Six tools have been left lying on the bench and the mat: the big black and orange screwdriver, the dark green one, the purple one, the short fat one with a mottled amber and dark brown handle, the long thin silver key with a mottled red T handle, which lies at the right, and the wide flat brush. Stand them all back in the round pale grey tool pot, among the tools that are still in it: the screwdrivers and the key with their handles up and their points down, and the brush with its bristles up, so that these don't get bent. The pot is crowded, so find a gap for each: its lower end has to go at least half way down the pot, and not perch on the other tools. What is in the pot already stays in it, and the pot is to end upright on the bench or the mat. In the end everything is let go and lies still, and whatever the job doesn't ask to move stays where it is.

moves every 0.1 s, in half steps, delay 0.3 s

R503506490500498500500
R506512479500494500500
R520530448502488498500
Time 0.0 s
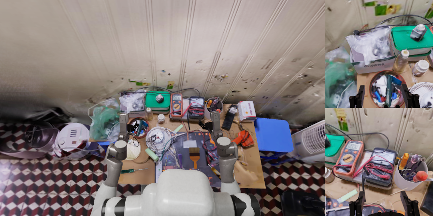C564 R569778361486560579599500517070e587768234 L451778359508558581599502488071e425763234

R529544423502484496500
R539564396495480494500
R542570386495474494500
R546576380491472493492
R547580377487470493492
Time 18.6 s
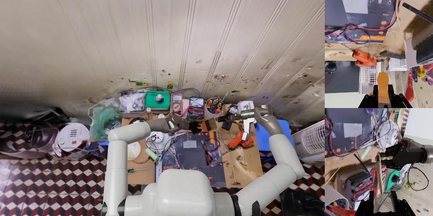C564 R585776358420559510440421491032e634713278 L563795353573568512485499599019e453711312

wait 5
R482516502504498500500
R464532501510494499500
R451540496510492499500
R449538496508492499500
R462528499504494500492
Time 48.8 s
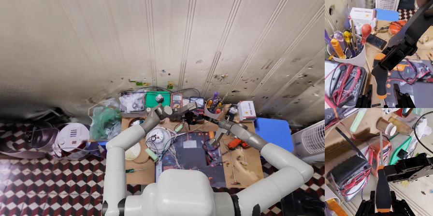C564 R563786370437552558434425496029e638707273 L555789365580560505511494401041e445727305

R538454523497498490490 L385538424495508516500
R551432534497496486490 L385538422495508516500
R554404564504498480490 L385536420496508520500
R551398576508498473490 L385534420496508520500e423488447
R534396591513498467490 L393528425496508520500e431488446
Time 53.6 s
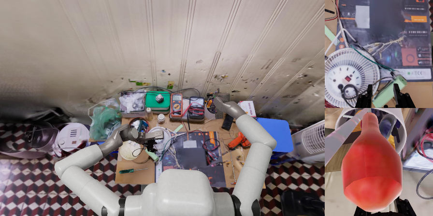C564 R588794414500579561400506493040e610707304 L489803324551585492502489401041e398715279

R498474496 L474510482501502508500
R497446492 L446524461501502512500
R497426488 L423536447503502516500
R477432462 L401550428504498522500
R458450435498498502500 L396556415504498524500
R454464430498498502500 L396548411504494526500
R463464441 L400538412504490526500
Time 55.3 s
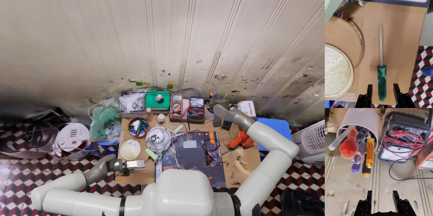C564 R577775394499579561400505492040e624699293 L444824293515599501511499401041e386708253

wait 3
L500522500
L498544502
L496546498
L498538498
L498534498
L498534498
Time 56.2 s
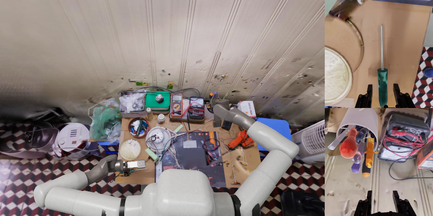C564 R577774394499579561400505492040e624698293 L445829293515599501511500401041e387710255

L500526498500500500493
L500516498500500500493
L500508498500500500461
L500502500500500500465
L500500500500500500477
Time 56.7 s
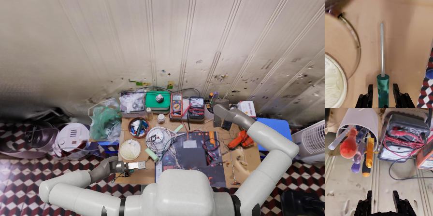C564 R577774394499579561400505492040e625698293 L444838293515599501511499401037e388714259

L500500500500500500477
L500500500500500500477
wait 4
R493498491498502504500 L500486500
R484496481495504510500 L500472500
R462490455488504525500 L513444515503518506490
R446486434485506537500 L531422527505534510490
R437482423484508546508 L565412551509552509490
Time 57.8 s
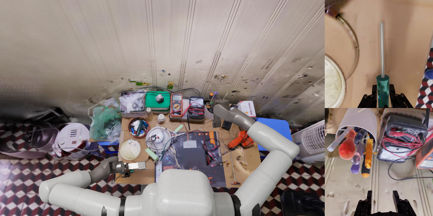C564 R577774393499579561400504493040e625698293 L444838293515599501511499401023e388714259

R433482418482508552508 L584414565511566513490
R439492425480504546507 L599418576517572513490
R448500434479504536500 L601424579519570512490
R458510458484504523500 L603432579523570512490
R466518475487502515500 L604434583527570514490e571480598
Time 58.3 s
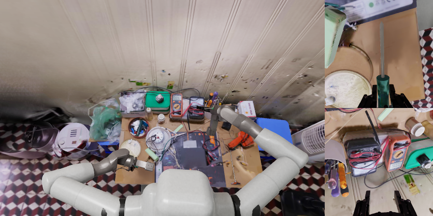C564 R560770375470582549407465502047e632699284 L456819302505600502469503405023e392711269

R477520490493500507500 L601440579527568514490e578474591
R488516501 L606444585529566513490
R496510502e496512502 L602452587533564515490
R498506500e500512500 L604458587535564515490
R500504498 L604464587535562515490
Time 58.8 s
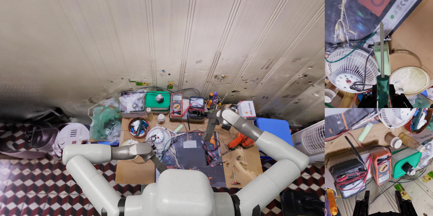C564 R552772367458581541414450509049e633701282 L480804319500598519422512439023e406707292

R500504498 L604466589537562515490e596454546
R502504498 L604474591540560517490e600458537
R500504500 L603478593542558520490
L596486586538554521490
L592492582536550519490
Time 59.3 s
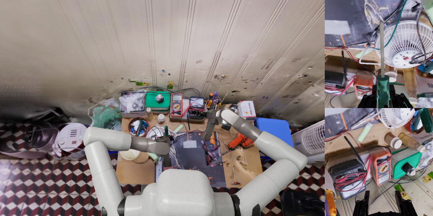C564 R551773367458581541414450509049e633703283 L510794343509586549400509503023e432697308

L577496574534540517490
L566500562529534515490e549528504
L552504548523528514490e528538502
L539510535515518509490
L526504520510512505490
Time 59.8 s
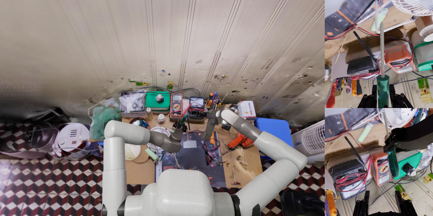C564 R551773367458581541414451509049e633703283 L534791363523569568412484546023e453694313

L511500511506508503490
L505500506e488522499
L502498504e486524499
hold
L498498502
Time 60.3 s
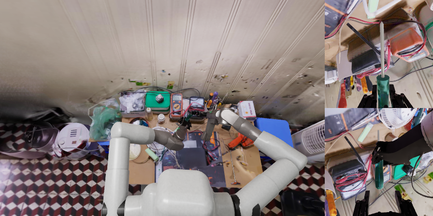C564 R551773367458581541414451509049e633703283 L541793369529564572421473555023e458699313

L498496504
L498496504
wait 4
R495516507
R489530513
R487540513
R487542513
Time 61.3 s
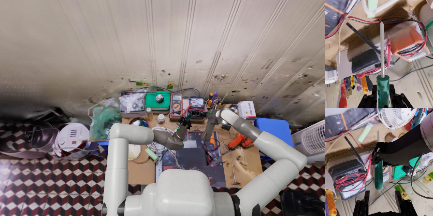C564 R551773367458581541414450509049e633703283 L541793369529563572421473555023e456702313

R487542513
R487542513
R491534511500500500493
R493524507500500500493
R496512504498500500460
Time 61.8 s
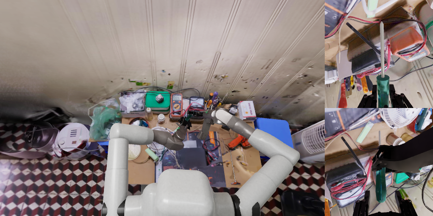C564 R547782371457581541414450508049e628706288 L541793369529563572421473555023e456702313

R498504502498500500460
R502502500500500500469
R502500500500502500478
R502500500500502500478
R502502500500500500478
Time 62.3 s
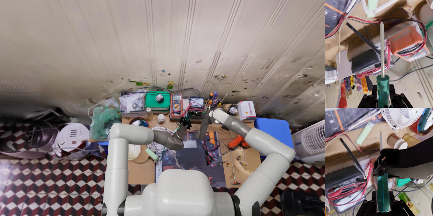C564 R546786373457581540414450508023e626708290 L541792369529563572421473555023e456702313

hold
hold
hold
hold
L500500500500500500518
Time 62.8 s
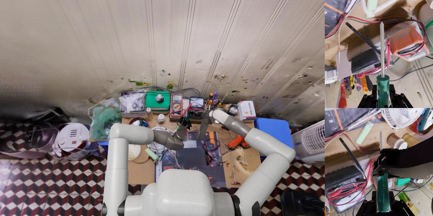C564 R546786373457581541414450508023e626708290 L541792369529563572421473555023e456702313

L500500500500500500518
L500500500500500500515
hold
hold
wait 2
L497494490
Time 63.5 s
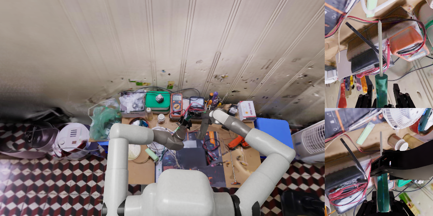C564 R546787373457581540414450509023e626708290 L541792369529563572421473555040e456701313

L492486481
L480462474498498502500
L469444471e449472496
R510490503500498500490 L456420502494500503500e433456492
R523484506502496498490 L443410533488500505500
R550458520510492497490 L438398554492498505523
R571438526514490499490 L442404545494498503523
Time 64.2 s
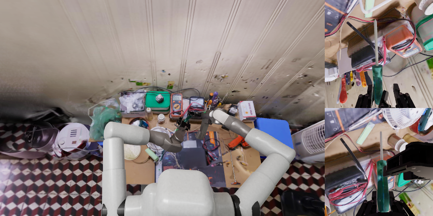C564 R547787373457581540414450508023e627707289 L536785364527566571421473555040e449696312

R592416540524490498490 L451420536496498500521
R598406544534488497490 L457430532498498500509
R603404547538490495490 L466448525498500500505
R605410547537490491490 L472456525
R609418549535490487490 L479472516
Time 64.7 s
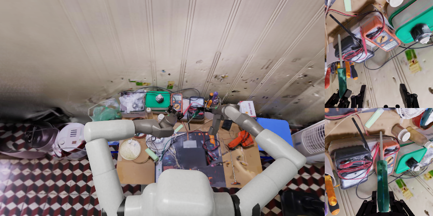C564 R562773378454576546412452492023e632703283 L523764373524572565422475557067e436682308

R615426552533490483490 L487482511
R615444552524490478490 L494492505
R613458550518492476490e497498506 L498496502
R594486544512494477490e491502517
R577510535506496477490
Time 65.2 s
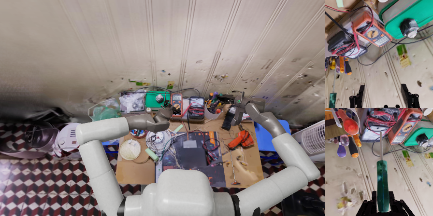C564 R589753391456565563410470468023e638699274 L518756377525572565422475557069e431678305

R536536519501498488490
R505544508
R494544499
R498532496
R500514498
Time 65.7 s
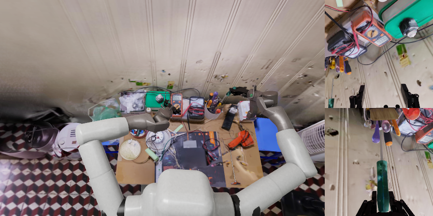C564 R607753399464566566408488463023e636699277 L518756377525572565422475557069e431677305

R500506498
hold
hold
hold
hold
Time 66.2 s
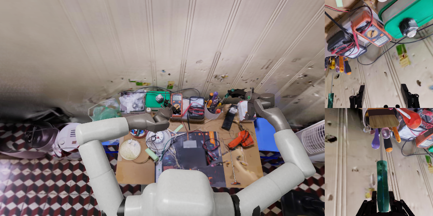C564 R606757399464566566408487463023e636700278 L518756377525572565422475557069e431677305

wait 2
R499510506496500496507
R497520512490498495500
R493526511494498497500
R495526507
R496542498
R496550498
R494556499
R494560499
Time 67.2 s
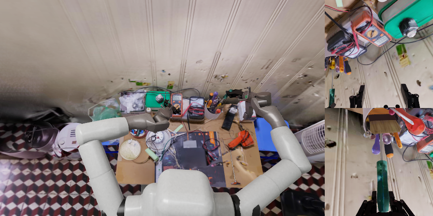C564 R605763401465569563408488462023e634701281 L518756377525572565422475557069e431677305

R494562499
R496562498
R494560499
R494560499
R494558499
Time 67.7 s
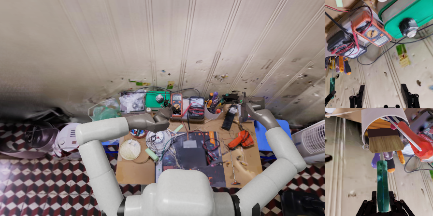C564 R604777401465569563408488462023e632706283 L518756377525572565422475557069e431677305

R494556497
R496546496
R496536498
R498518500
R500508500
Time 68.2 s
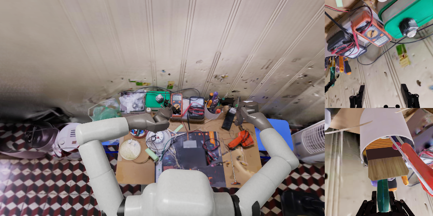C564 R602790401465570563408488462023e629711286 L518756377525572565422475557069e431677305

hold
hold
hold
hold
R500500500500500500514
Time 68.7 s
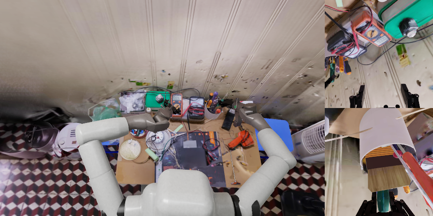C564 R602794401465570563408488462023e628712287 L518756377525572565422475557069e431677305

R500500500500500500513
R500500500500500500509
hold
hold
hold
hold
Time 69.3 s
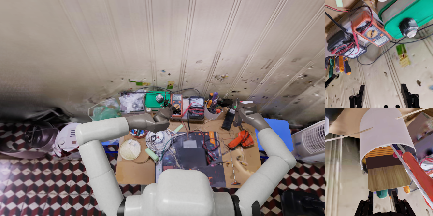C564 R602794401465570563408488462035e628712287 L518756377525572565422475557069e431677305

R504486496
R505470493
R520448480496502502500
R531434467494504503500
R550462431488508505500
R561500400482510506500
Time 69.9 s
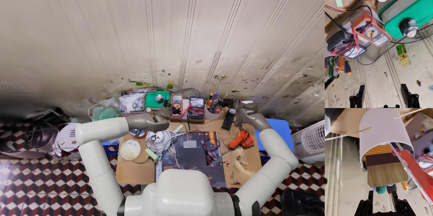C564 R602791399465571562408487463035e630711284 L518756377525572565422475557069e431677305

R560528378480512500500
R547534373482514496500
R528540367483514491496
R522544364483514489500
R510546363483512487492
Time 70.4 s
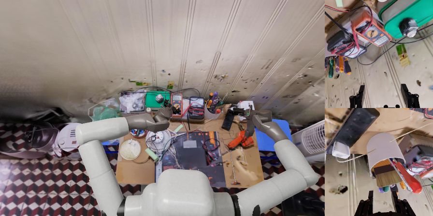C564 R615788377469578555406481473035e640705268 L518756377525572565422475557069e431677305

R506546363483512485494
R498546362483510487492
R494546362483510487495
R492548364483510487493
R490548362483510487495
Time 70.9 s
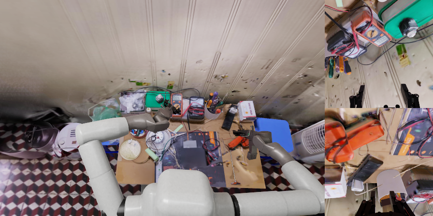C564 R620798347484587547402489486027e645701248 L518756377525572565422475557069e431677305

R492548362483508489495
R490548360481506494500e496464476
R494546368480506496500e497464488
R499548370478506498500
R502542391482504502500
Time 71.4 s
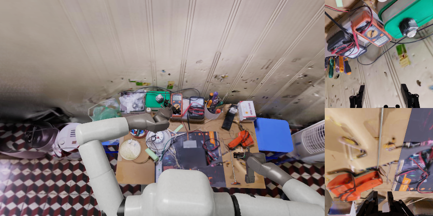C564 R619811310499594534400500497018e645696233 L518756377525572565422475557069e431677305

R506538407484502501500
R506536435490502501500
R504536455492502503500
R502528476
R501520492
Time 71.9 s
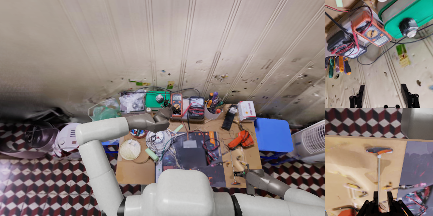C564 R619821284500598520400500500017e644691232 L518756377525572565422475557069e431677305

R500510498
R498504498
hold
hold
hold
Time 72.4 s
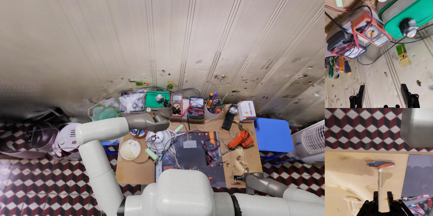C564 R619826280499598518400499501017e645693235 L518756377525572565422475557069e431677305

hold
R504524496
R507548493
R505548492
R501538494
R500534498
R498534498
R498526498500500500495
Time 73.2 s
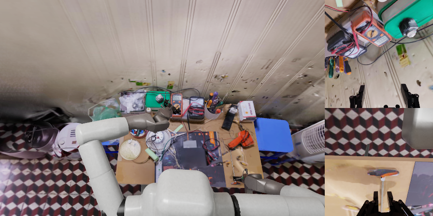C564 R620834279499598518400499501017e645697240 L518756377525572565422475557069e431677305

R500520498500500500495
R502510498498500500484
R500504498498500500486
R498500500500500500495
hold
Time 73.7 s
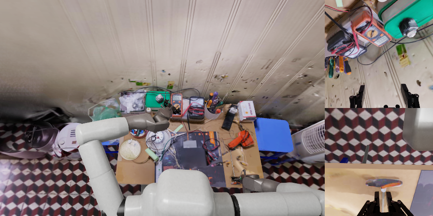C564 R620840279499598518400499501009e645701244 L518756377525572565422475557069e431677305

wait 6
R498486496
R495472490
R486442499497512510496
R477418510496524520496
R472400549497538532496
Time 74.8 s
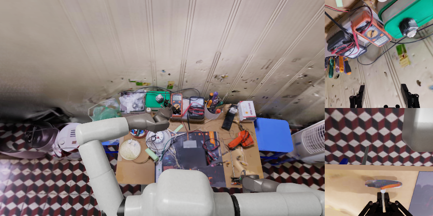C564 R620839278499599517400499501004e645700243 L518756377525572565422475557069e431677305

R468392571496550543496
R472392595500554544496
R478398596502552544496
R487406600502550542496e497488492
R491410599502552542496e500492504
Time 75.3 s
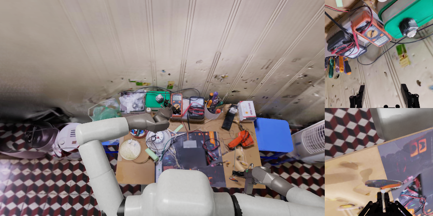C564 R612820282479597513407477528004e644691231 L518756377525572565422475557069e431677305

R492418597500550544496
R496422597500550544496
R502424608502550544496
R502424610500550546496
R506428614500548548496
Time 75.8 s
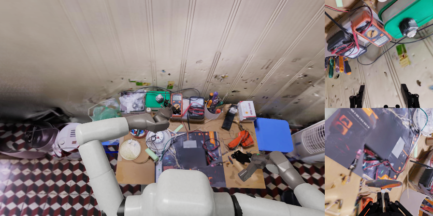C564 R605793309449580532454443568004e643689229 L518756377525572565422475557069e431677305

R508430616500548550496
R510434618498546550496
R510434618499544552496
R511446599498534544496
R509458578497524534496
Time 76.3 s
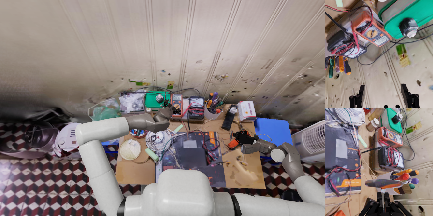C564 R605776336439556556512437577004e645693234 L518756377525572565422475557069e431677305

R507466562498518528496
R505470552500514524496
R506474546498512522496
R506472544498512522496
R506472544500512522496
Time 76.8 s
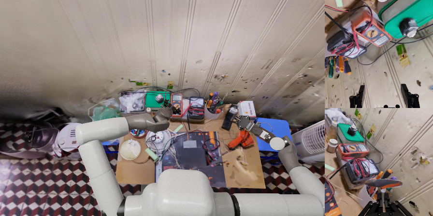C564 R607763359440535572555453569004e645699243 L518756377525572565422475557069e431677305

R504474544500512524496
R503462562495516537496
R503450578492520549496
R498452570496516549496
R495466557496512543496
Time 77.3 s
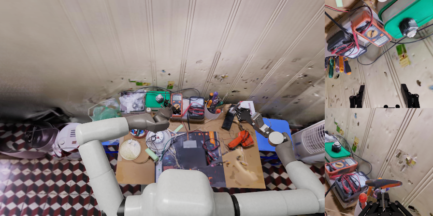C564 R608756372443522579574472561004e645703250 L518756377525572565422475557069e431677305

R497502532496508522496
R497532514501504506496e491530515
R501534506e495528508
R502528502
R504512500
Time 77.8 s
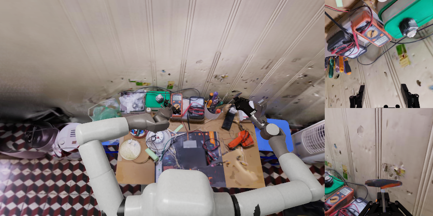C564 R608750385447507585585501553004e643708258 L518756377525572565422475557069e431677305

R504502502
R504498502
R504496502
R504496502
R504496502
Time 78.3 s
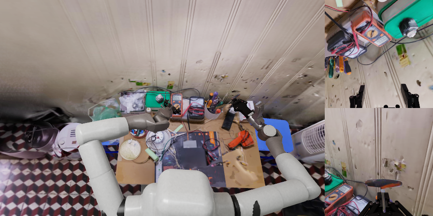C564 R607754386448507585585502552004e642711259 L518756377525572565422475557069e431677305

R504498502
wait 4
R502508502500500500507
R505516506
R499526506
R496532504
R494544503
R494552503
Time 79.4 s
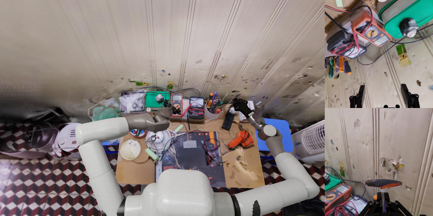C564 R609756387448506585586501552004e641712260 L518756377525572565422475557069e431677305

R492558503
R492560503
R492560503
R492560503
R494560503
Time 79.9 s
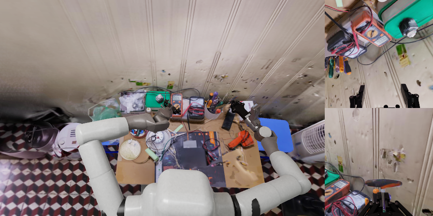C564 R608765388448506585586501552004e639717265 L518756377525572565422475557069e431677305

R494560503
R492558503
R492556503
R494546503
R496536502
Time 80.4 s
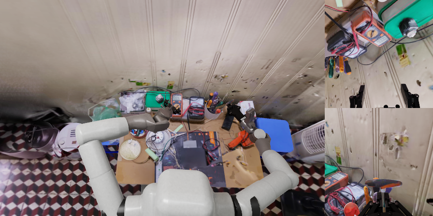C564 R607780389448506585586501552004e633726271 L517756377525572565422475557069e431677305

R498518502e486522501
R498506500e494512497
hold
hold
hold
